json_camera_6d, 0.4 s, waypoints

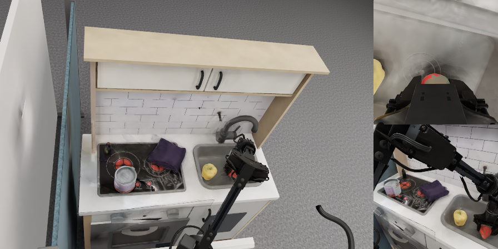R 166 167 1130, -24 61 76, 90 -16 41, 37. Camera 948, 22 -61 -76
{"arm": {"position": [0.166, 0.167, 1.130], "rotation": [-0.375, -0.776, 0.508, 0.896, -0.162, 0.414], "gripper": 0.037}}

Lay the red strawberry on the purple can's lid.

{"arm": {"position": [0.170, 0.158, 1.120], "rotation": [-0.374, -0.778, 0.505, 0.897, -0.167, 0.409], "gripper": 0.000}}
